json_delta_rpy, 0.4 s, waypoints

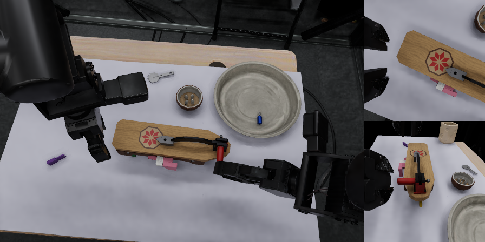R 323 -55 137, 25 71 -66, -3 -68 -74, 0. L 367 216 138, -4 -3 -100, -94 -35 5, 32. Camera 155 21 759, 41 3 -91, 7 -100 0

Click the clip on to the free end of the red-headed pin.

{"right": {"position": {"x": 0.0, "y": 0.1, "z": 0.0}}, "left": {"position": {"x": -13.9, "y": 126.5, "z": -38.6}, "rotation": {"roll": 13.7, "pitch": 2.9, "yaw": 12.1}}}
